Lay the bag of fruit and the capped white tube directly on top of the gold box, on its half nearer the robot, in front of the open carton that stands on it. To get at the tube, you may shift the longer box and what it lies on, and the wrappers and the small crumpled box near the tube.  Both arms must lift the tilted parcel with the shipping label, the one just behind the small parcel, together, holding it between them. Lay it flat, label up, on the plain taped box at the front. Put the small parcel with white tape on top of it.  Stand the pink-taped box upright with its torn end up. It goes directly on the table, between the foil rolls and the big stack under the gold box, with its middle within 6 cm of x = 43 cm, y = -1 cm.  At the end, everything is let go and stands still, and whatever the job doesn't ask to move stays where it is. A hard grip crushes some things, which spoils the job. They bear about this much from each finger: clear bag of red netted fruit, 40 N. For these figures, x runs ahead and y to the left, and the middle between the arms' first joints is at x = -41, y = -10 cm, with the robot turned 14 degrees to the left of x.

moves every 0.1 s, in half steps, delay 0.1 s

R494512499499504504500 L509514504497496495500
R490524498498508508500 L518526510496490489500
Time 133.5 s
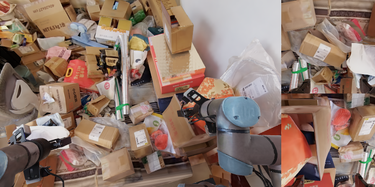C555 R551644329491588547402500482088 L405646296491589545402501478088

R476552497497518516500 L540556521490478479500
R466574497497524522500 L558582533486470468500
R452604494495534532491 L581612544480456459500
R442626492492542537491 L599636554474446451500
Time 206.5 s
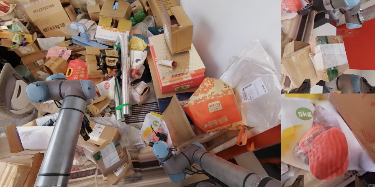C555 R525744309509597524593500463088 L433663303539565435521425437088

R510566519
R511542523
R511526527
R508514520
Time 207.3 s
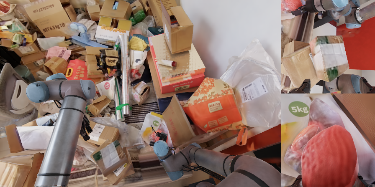C555 R527755312510597524593500463088 L433663303539565435521425437088

R500500502500498500460
R500500502500498500460
hold
R500500500500500500460
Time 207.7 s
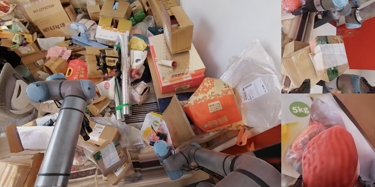C555 R527755313509597524593500463084 L433663303539565435521425437088

R500500500500500500460
R500500500500500500460
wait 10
R497490497
R491480494
R486464489
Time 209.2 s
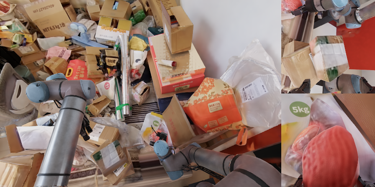C555 R527755313509597523593500464083 L433663303539565435521425437088

R481450486
R477432485
R475418484
R473402484
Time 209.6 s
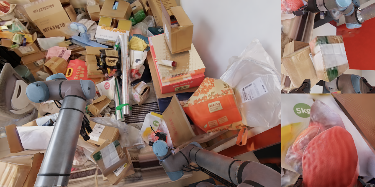C555 R525750311509597523593500464083 L433663303539565435521425437088

R471390483
R470366489504508499490
R470344498507518497490
R472318515509524496490
